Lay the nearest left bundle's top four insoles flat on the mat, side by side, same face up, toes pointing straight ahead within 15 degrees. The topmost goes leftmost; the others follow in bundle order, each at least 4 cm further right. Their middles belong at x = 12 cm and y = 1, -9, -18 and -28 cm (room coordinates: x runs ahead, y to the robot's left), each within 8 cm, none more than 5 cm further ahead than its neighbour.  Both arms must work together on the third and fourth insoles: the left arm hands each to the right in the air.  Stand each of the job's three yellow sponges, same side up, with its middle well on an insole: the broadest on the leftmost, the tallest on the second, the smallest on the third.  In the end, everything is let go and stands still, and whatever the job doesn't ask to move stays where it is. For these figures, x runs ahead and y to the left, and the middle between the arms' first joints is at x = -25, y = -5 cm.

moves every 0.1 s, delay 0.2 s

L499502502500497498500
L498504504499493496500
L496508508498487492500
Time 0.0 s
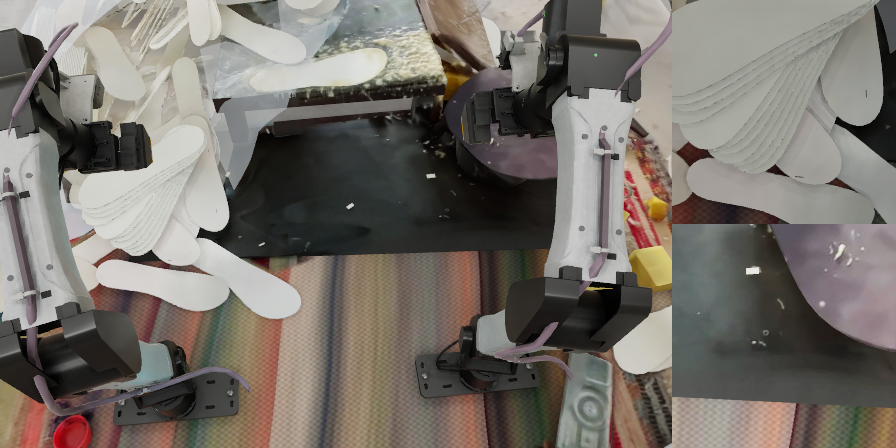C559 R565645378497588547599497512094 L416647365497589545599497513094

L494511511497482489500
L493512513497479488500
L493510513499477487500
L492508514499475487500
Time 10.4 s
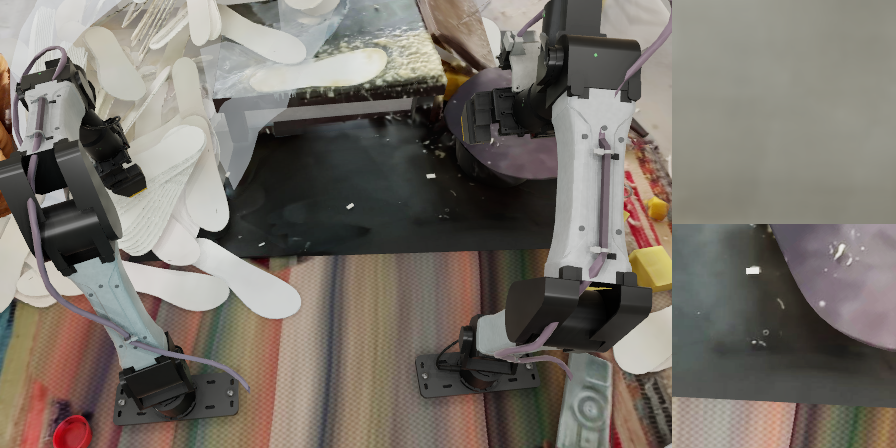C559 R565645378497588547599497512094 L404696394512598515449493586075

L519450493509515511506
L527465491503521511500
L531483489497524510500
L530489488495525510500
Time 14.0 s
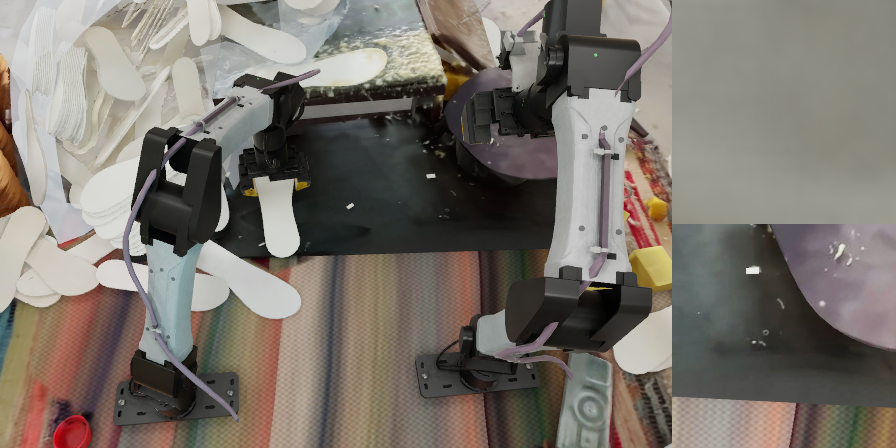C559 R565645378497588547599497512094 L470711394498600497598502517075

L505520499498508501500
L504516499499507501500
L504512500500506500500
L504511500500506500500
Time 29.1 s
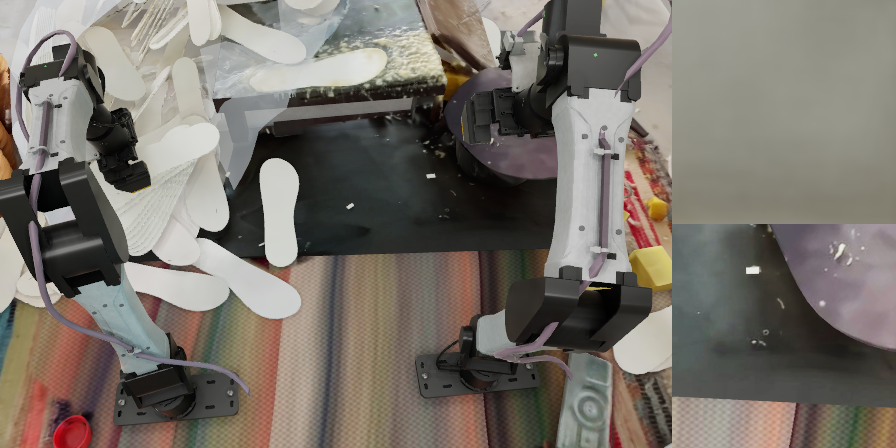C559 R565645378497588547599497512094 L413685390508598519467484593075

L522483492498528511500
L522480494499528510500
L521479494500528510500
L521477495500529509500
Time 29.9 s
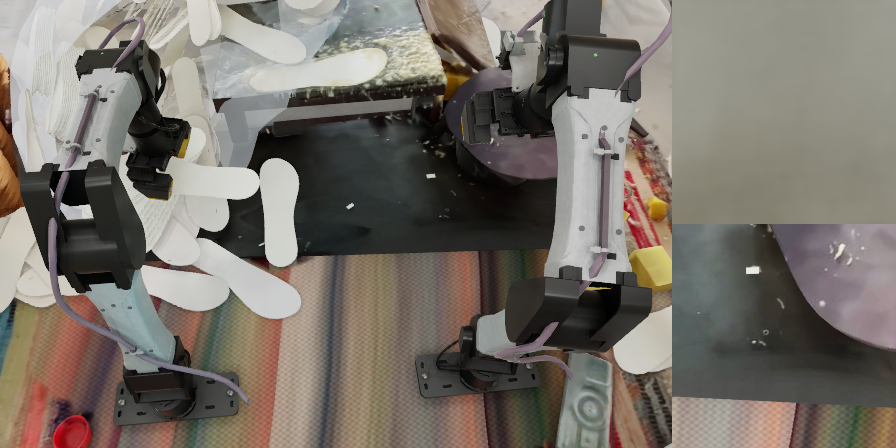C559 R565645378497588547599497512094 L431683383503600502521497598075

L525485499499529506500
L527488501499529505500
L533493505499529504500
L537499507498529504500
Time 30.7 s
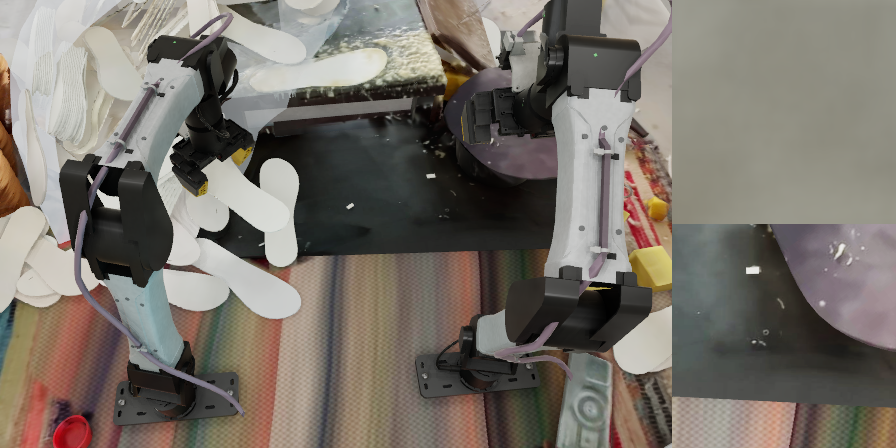C559 R565645378497588547599497512094 L451681381498600496566504575075

L534503511500520502500
L535504513501520501500
L536505514501519501500
L538506513501520501500
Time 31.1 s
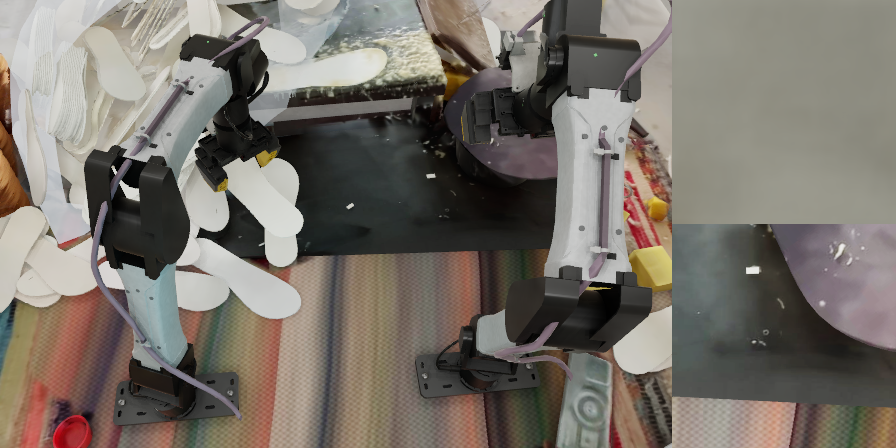C559 R565645378497588547599497512094 L461684384497600496579505561075

L539506514501520501500
L538505512501520501500
L538507513501520500500
L538508513501520500500
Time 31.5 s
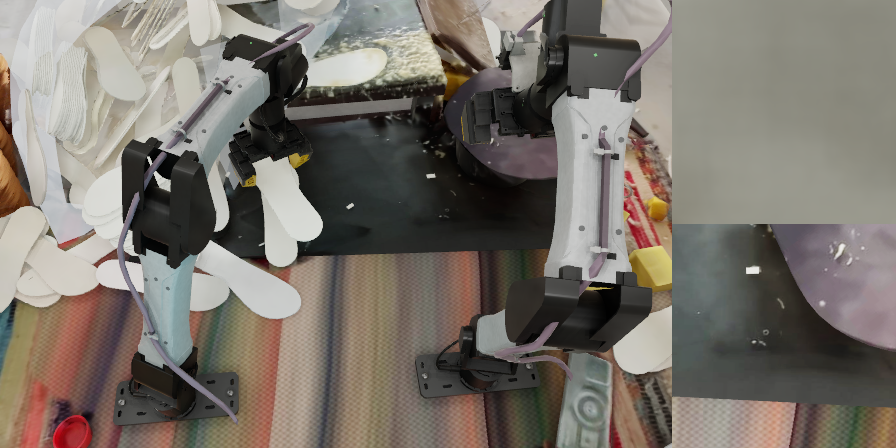C559 R565645378497588547599497512094 L474687387496600496589505546075

L538509513501520500500
L535517512501519500500
L532523512501518500500
L530527512501518500500
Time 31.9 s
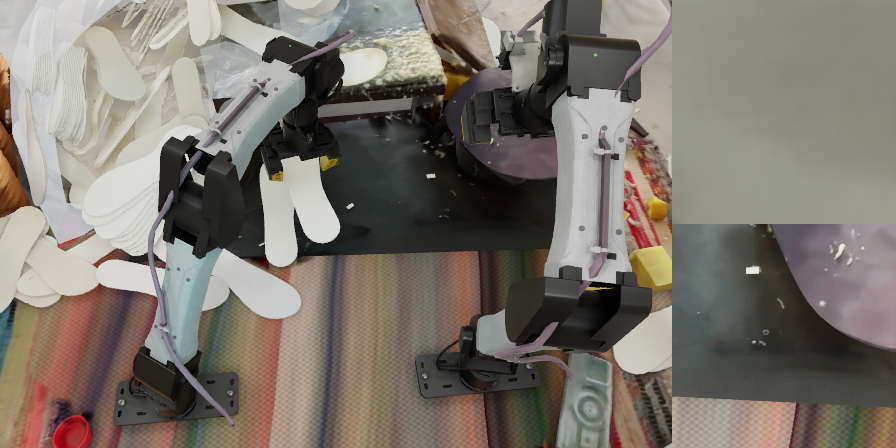C559 R565645378497588547599497512094 L486692391496600496596505529075

L522518511502514499500
L517521510502511499500
L514525511502509498500
L512534510501509499500
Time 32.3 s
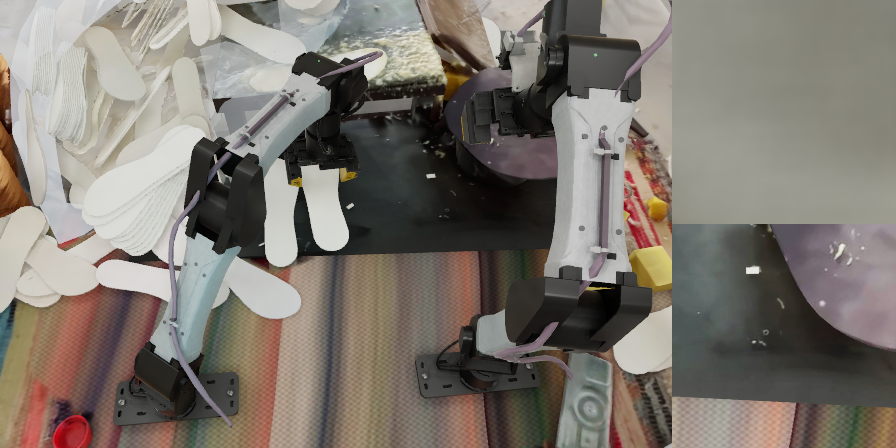C559 R565645378497588547599497512094 L493701393496600496598505517075

L508533502498508501500
L505532499497507502500
L505526500498506501500
L505523501499506500500
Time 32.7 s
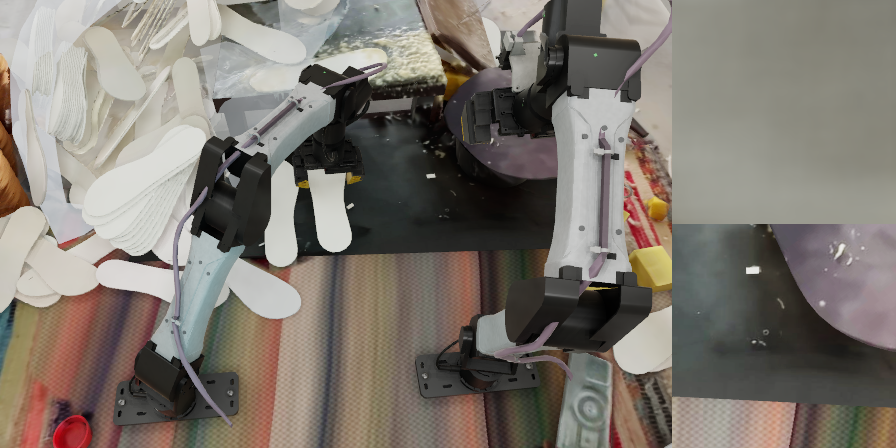C559 R565645378497588547599497512094 L495710397497600498599503513075

L504522500499506501500
L503520499498505501500
L503517498498504501500
L503516499499504501500
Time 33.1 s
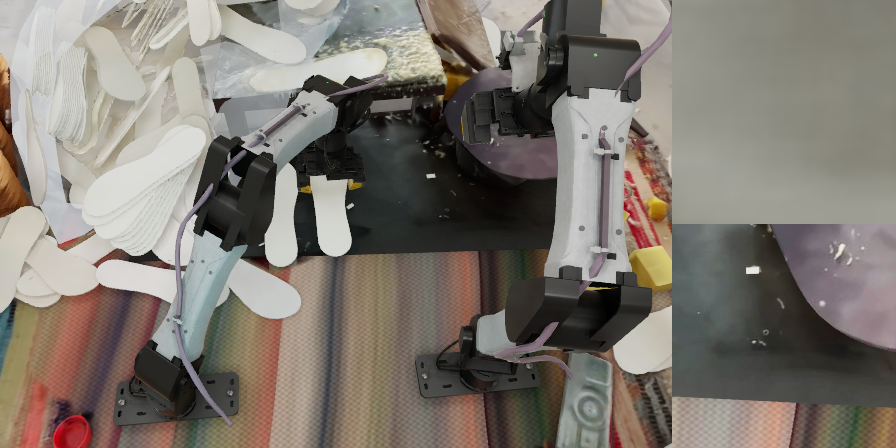C559 R565645378497588547599497512094 L496716398498600499599503510075

L502515499499504501500
L502515499499504501500
L502515499498504501500
L502512498498504501500
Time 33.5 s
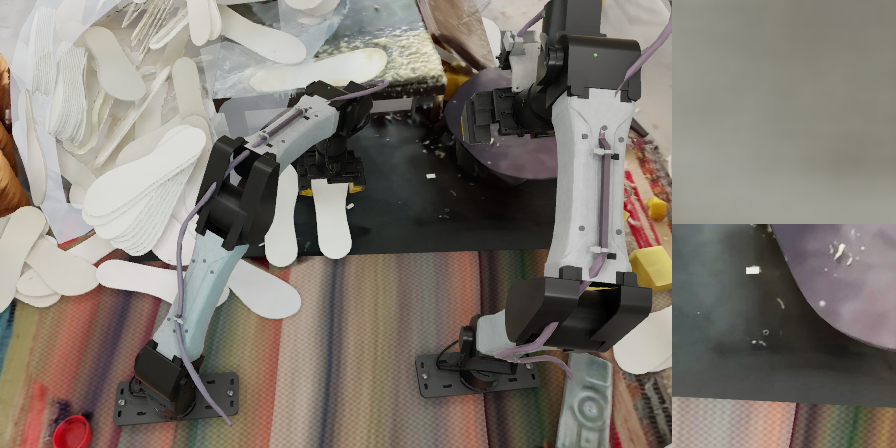C559 R565645378497588547599497512094 L496719399498600499600502510075

L502509498499504501500
L502505499500503500500
L502504499500503501500
L502503499499503501500
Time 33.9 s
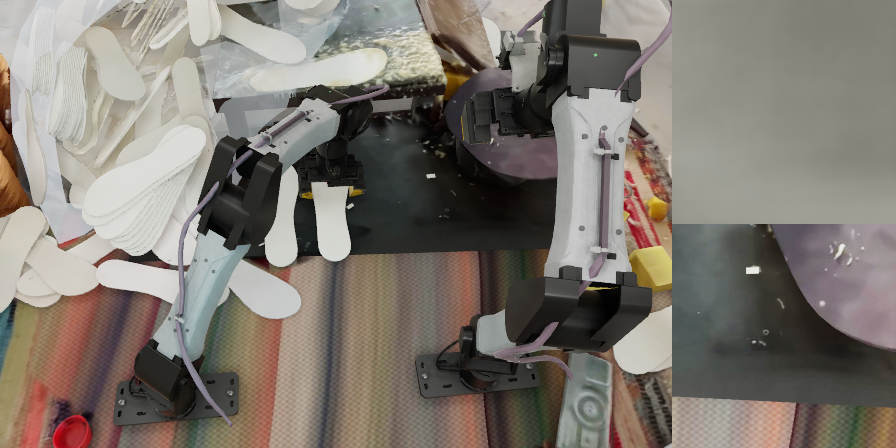C559 R565645378497588547599497512094 L496721399498600498600503509075

L502502499
L502502500500503500500
L502501500
L502501499500503501500
L502501499500503501500
L502501499
L502501499
L502501499
L502501499
L502501499
L502501499
L502501499
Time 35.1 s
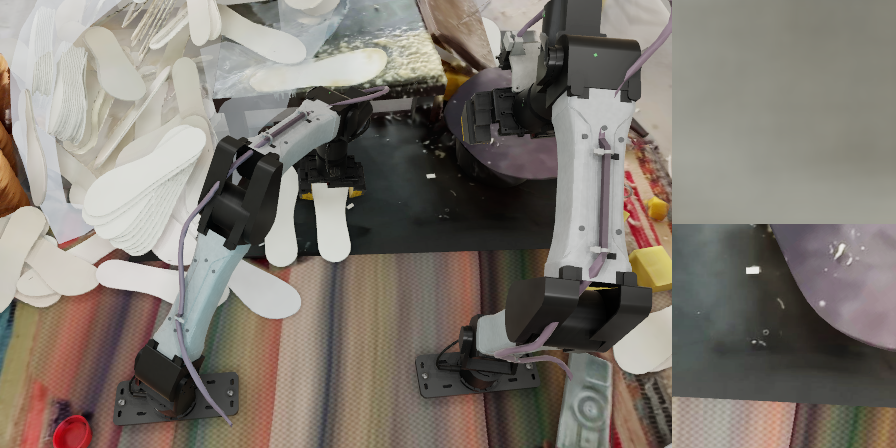C559 R565645378497588547599497512094 L496722398498600498600503508075

L502501499
L501501500
hold
hold
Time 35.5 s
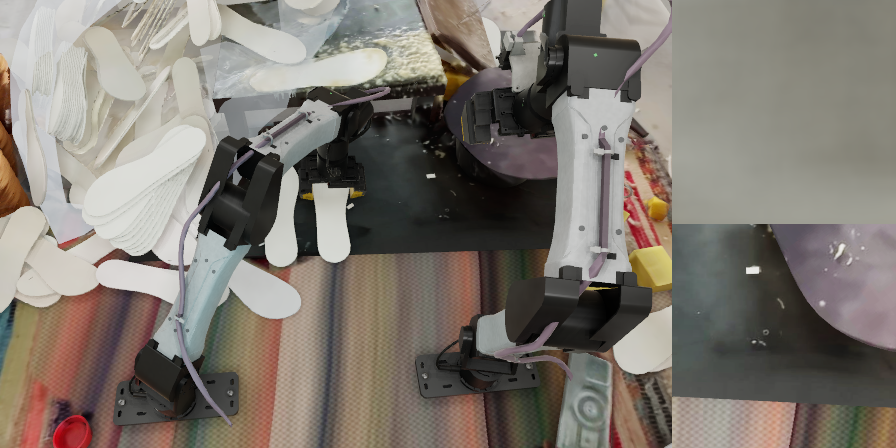C559 R565645378497588547599497512094 L497722398497600497600503507075

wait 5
L502500501500500500520
L502500501500500500520
L501500500500500500512
hold
hold
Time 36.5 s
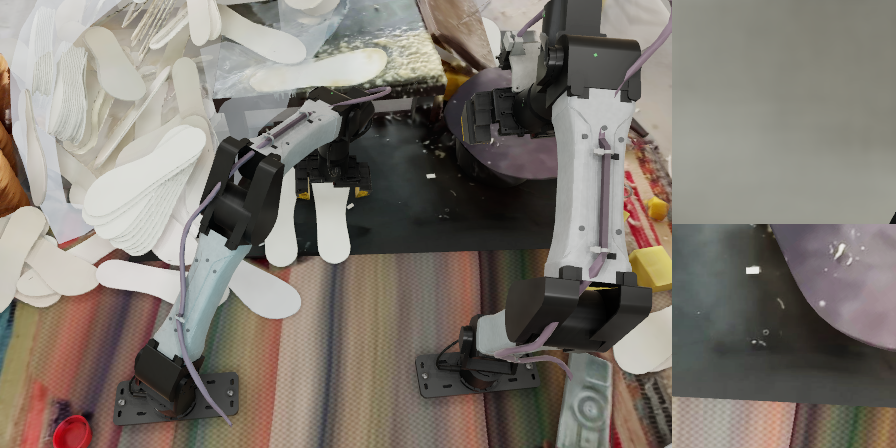C559 R565645378497588547599497512094 L497722399498600498600502506093

hold
L502489498502500498500
L503477497505500497500
L496461493507494495500
L490443490509489494500
L480439493510481493500
L472444496509475493500
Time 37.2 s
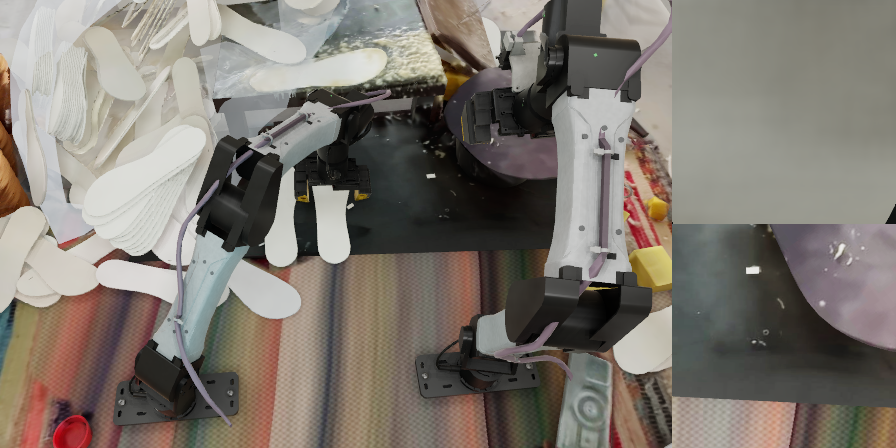C559 R565645378497588547599497512094 L496718395498600499600502508093

L465457495505471494500
L459467494503469495500
L460470492502469495500
L462467491503469494500
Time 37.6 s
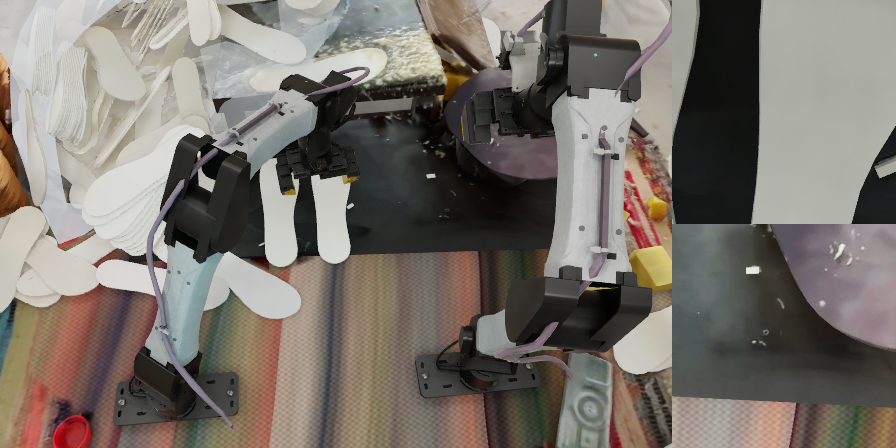C559 R565645378497588547599497512094 L487705393502600504595497530093

L463464492504469494500
L462464491504469494500
L462466490503469494500
L462468488502469494500
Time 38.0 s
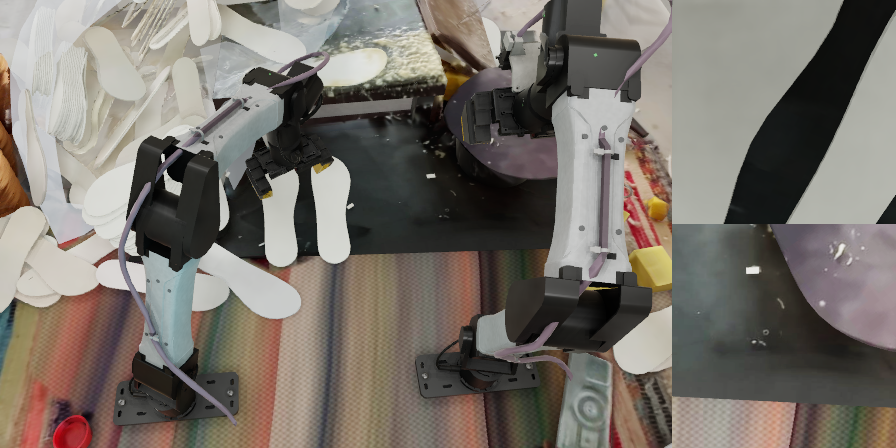C559 R565645378497588547599497512094 L476698392504600507583493555093

L461469487501469494500
L461470486501469494500
L461472488502470494500
L461474488502470495500
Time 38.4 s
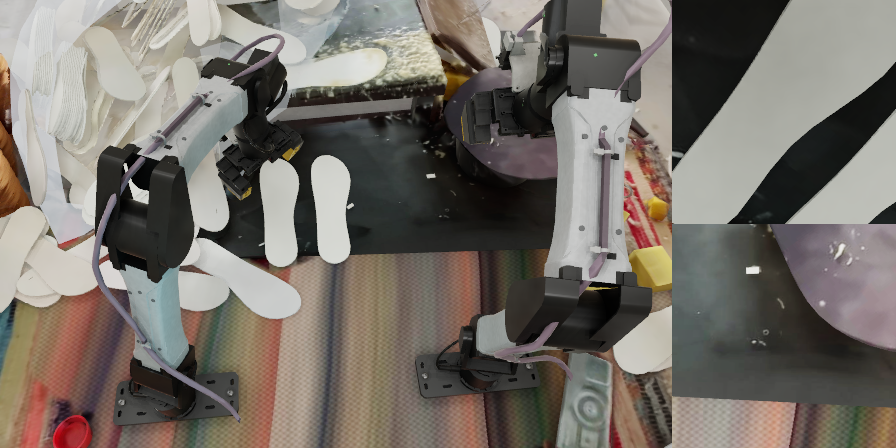C559 R565645378497588547599497512094 L464690389505599509563490577093

L461477489501470495500
L460479490501470494500
L460482492501470494500
L459483492501471494500
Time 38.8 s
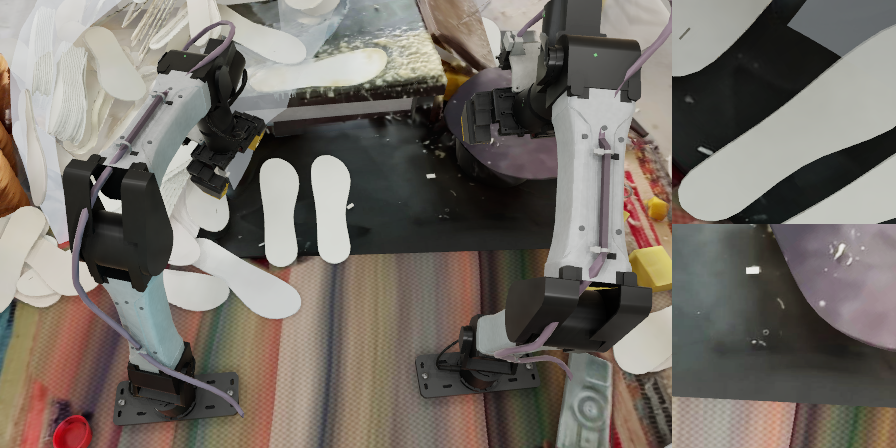C559 R565645378497588547599497512094 L452685388506599510539488591093

L459485494501471494500
L459485496502471494500
L459485498503471495500
L460485500503471495500
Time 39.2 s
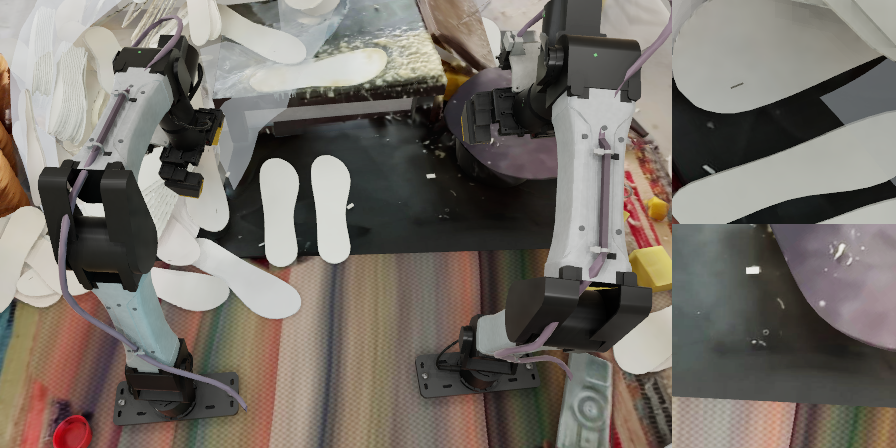C559 R565645378497588547599497512094 L438683388508599510511489599093

L459484501504471495500
L459485503503471494500
L458489503502471494500
L459492504501471494500
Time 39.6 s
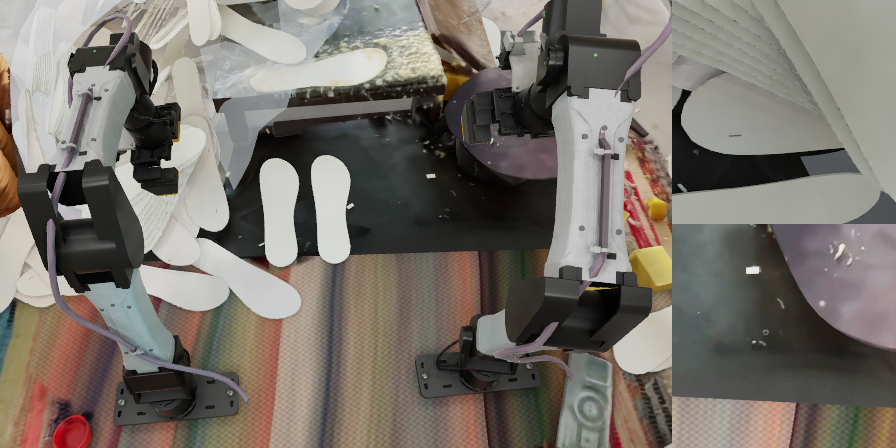C559 R565645378497588547599497512094 L425681388509599513483489598093

L459497503500471494500
L461498503500473494500
L472497502501479495500
L483504503501486496500
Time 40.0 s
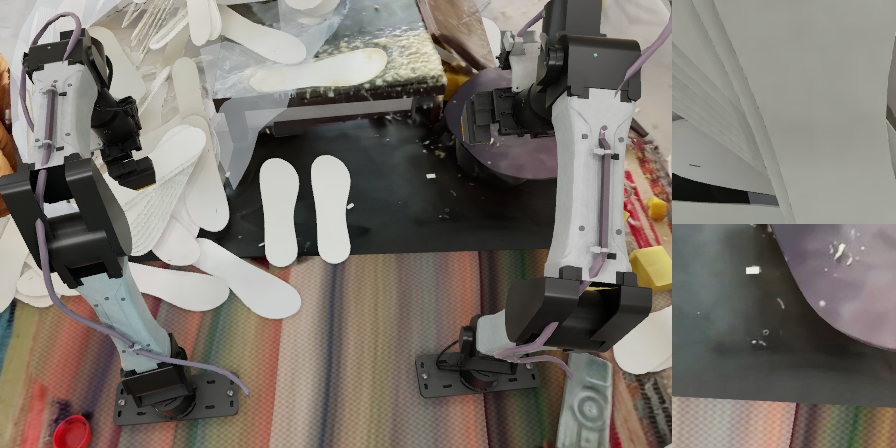C559 R565645378497588547599497512094 L411681390509598515456491590093

L491509503502490497500
L493512503501492498500
L493515499500493498500
L493516496499493498500
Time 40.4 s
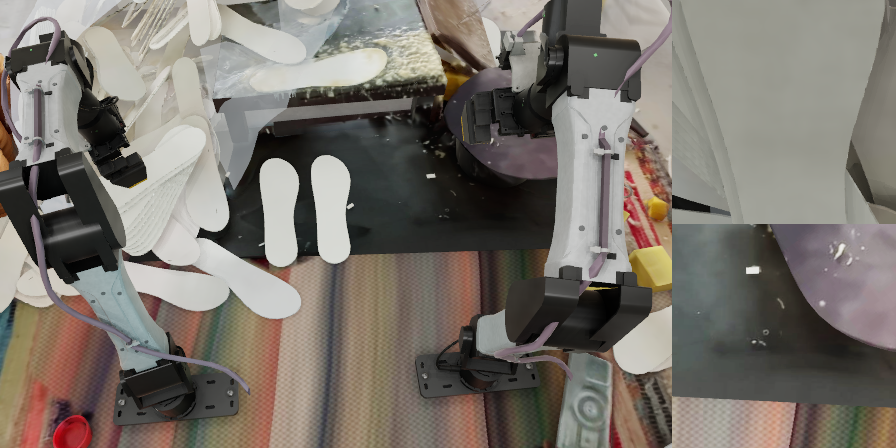C559 R565645378497588547599497512094 L408683393510598517448490585093

L494515496499494498500
L494513496499494498500
L494512496499495498500
L494512496499495497500
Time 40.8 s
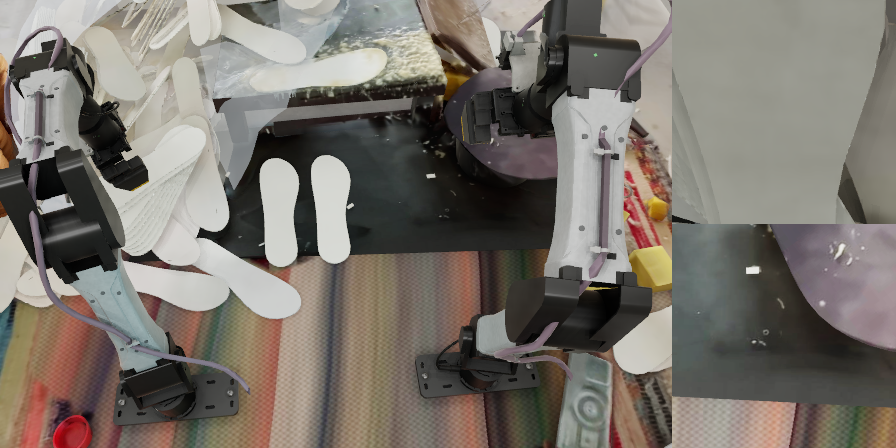C559 R565645378497588547599497512094 L407686393509598517446490584093

L494511496499495497500
L496509496499495498500
L497506496499495498500
L497504495499496498500
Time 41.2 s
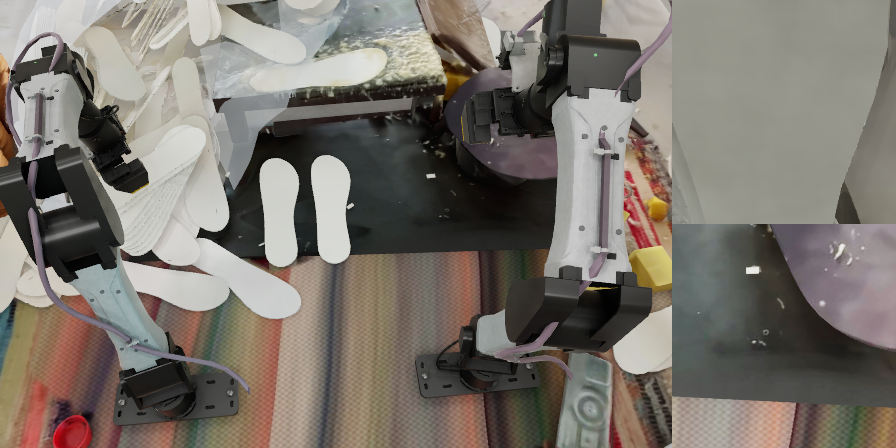C559 R565645378497588547599497512094 L406689393510598517445491583093

L497504496499496498500
L497503496500496499500
L497503496500496499500
L497502495500496499500
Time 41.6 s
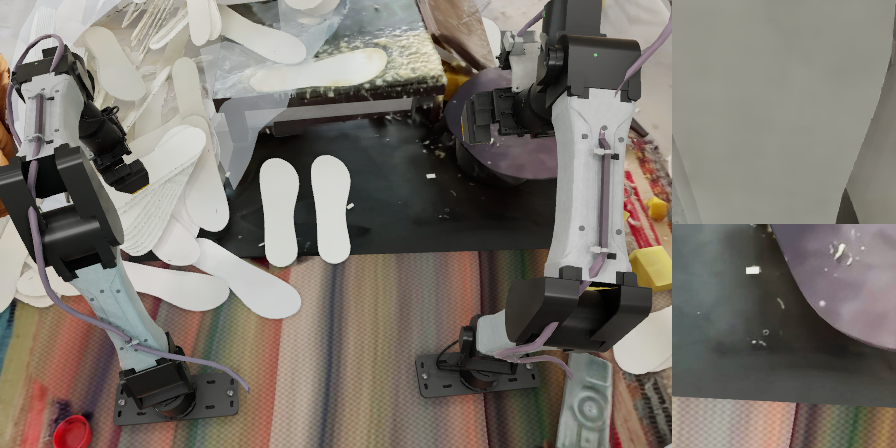C559 R565645378497588547599497512094 L406689393510598517444492583093

L498502495499496499500
L498502495500496499500
L497501495500496499500
L497501495500496499500
L497501496500497499500
